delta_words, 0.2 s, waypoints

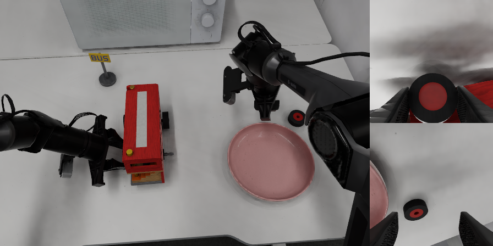R 211 592 455, 41 88 24, 8 -30 95, 60. L -146 654 318, 62 77 13, -8 -10 99, 45. Camera 693, 0 85 53, 100 0 0

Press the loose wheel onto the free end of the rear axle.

R right 50 down 27 near 2 tipnear 9 ccw 9 tipright 5 close 1 L right 0 tipaway 0 close 10
